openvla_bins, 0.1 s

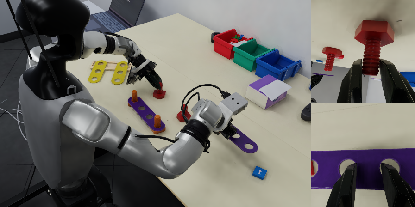R 217 75 904, 54 31 78, 53 59 -61, 30. L 14 -67 1135, 63 75 20, 31 -48 82, 21. Camera 708, 0 -78 -63

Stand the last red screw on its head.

128 128 128 128 128 128 0 128 128 128 129 128 129 0
